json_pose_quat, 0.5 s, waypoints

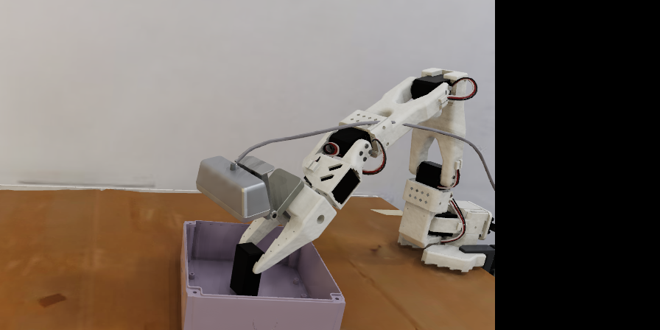R 288 85 48, 62 22 -76, -30 95 2, 24. Camera 445 503 274, -30 -91 -28, -95 27 14
{"arm": {"position": [0.288, 0.085, 0.048], "rotation": [0.344, -0.141, 0.926, 0.064], "gripper": 0.024}}

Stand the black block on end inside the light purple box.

{"arm": {"position": [0.287, 0.087, 0.045], "rotation": [0.340, -0.146, 0.927, 0.065], "gripper": 0.047}}
